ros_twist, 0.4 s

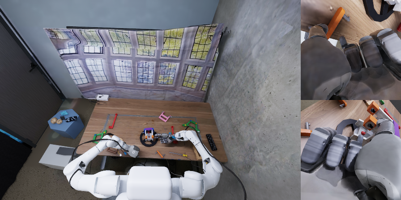R 451 -51 114, -12 99 0, 1 0 100, 43, tips -57 -142 233, -53 -194 234, -23 -147 130, -4 -151 127, 16 -156 123. L 317 140 38, 49 -11 -86, -22 -98 0, 34, tips -70 145 224, -69 189 224, -30 149 127, -9 149 125, 11 154 120. Camera -87 5 1293, 65 0 -76, 2 -100 1

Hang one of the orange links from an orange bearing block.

right_twist: {linear: {x: 0.000, y: 0.000, z: 0.000}, angular: {x: 0.00, y: 0.00, z: 0.00}}
right_gripper: {position: 0.046}
right_thumb: {thumb_x: 0.000, thumb_y: 0.000, thumb_z: 0.000}
right_index: {index_x: 0.000, index_y: 0.000, index_z: 0.000}
right_middle: {middle_x: 0.000, middle_y: 0.000, middle_z: 0.000}
right_ring: {ring_x: 0.000, ring_y: 0.000, ring_z: 0.000}
right_little: {little_x: 0.000, little_y: 0.000, little_z: 0.000}
left_twist: {linear: {x: 0.019, y: -0.004, z: -0.020}, angular: {x: 0.00, y: 0.02, z: 0.00}}
left_gripper: {position: 0.034}
left_thumb: {thumb_x: 0.000, thumb_y: 0.000, thumb_z: 0.000}
left_index: {index_x: 0.000, index_y: 0.000, index_z: 0.000}
left_middle: {middle_x: 0.000, middle_y: 0.000, middle_z: 0.000}
left_ring: {ring_x: 0.000, ring_y: 0.000, ring_z: 0.000}
left_little: {little_x: 0.000, little_y: 0.000, little_z: 0.000}
